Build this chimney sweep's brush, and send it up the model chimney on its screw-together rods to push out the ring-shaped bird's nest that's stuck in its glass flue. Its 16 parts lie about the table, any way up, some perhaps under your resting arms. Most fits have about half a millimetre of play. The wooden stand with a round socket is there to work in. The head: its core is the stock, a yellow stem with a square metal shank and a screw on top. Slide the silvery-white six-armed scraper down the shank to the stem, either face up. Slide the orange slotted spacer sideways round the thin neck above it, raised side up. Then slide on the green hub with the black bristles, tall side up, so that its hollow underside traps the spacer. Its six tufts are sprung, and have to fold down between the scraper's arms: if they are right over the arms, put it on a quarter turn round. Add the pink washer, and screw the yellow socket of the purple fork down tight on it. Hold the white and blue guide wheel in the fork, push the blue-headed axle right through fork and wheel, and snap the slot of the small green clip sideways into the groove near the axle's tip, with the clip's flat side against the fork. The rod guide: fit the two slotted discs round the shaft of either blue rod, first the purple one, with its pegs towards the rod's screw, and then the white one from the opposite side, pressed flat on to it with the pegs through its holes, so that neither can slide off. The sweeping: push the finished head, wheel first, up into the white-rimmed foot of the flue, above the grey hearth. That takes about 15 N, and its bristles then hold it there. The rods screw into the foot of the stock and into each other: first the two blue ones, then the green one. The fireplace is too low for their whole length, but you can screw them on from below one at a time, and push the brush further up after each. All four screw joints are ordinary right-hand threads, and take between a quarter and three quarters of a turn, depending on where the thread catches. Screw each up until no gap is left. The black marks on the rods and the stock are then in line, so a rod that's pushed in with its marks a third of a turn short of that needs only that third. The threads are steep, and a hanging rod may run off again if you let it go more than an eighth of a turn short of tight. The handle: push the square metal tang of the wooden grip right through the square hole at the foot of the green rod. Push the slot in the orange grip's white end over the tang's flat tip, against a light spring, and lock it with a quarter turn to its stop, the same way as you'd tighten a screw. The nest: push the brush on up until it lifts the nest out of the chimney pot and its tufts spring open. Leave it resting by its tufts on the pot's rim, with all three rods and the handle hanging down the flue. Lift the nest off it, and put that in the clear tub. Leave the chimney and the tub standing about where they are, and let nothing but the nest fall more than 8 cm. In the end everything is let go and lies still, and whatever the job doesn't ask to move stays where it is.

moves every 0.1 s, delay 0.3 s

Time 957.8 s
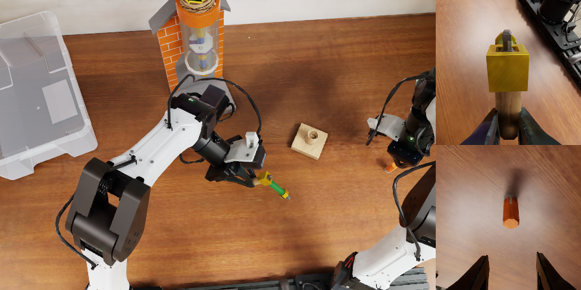C569 R610705319520596482566500575035 L520694302570558458467474409015

R497502501 L490510503502499506490
R497501502 L490511502501499506490
R497500501 L490510502501499507490
R497500501 L490510502501499507490
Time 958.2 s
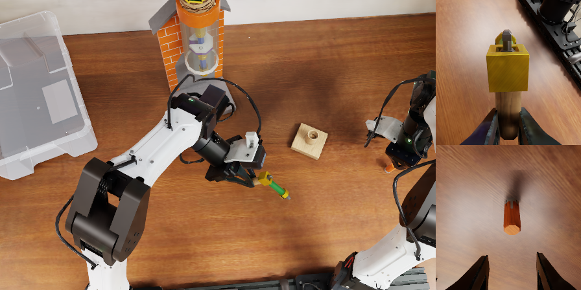C569 R610706319520596482567500575035 L520694302570558458467474409015

R497500501 L490511503502499506490
R497500502 L490510503502499506490
R497500502 L490510502501499507490
R498500501 L490510502501499507490
R498500501 L490510503502499506490
R498500501 L490510503502499506490
R498500501 L490511503501499506490
R498500501 L490511502501499507490
R498508502 L490510502501499506490
R498515503 L490510503502499506490
R497515501 L490510503502499506490
R497514500499501502500 L490510502501499507490
R497512501 L490510502501499507490
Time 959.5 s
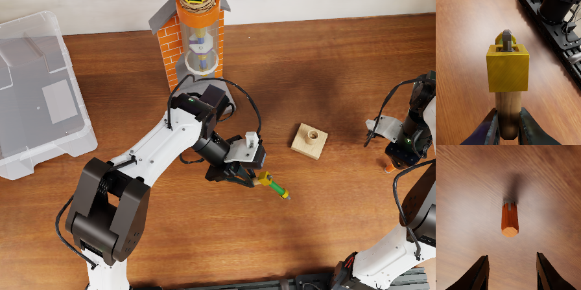C569 R611708320521596483567498574035 L520694302570558458467474409015

R497512502 L490510503502499506490
R497511500 L490510503502499506490
R497508500 L490511502501499507490
R497507501 L490510502501499507490
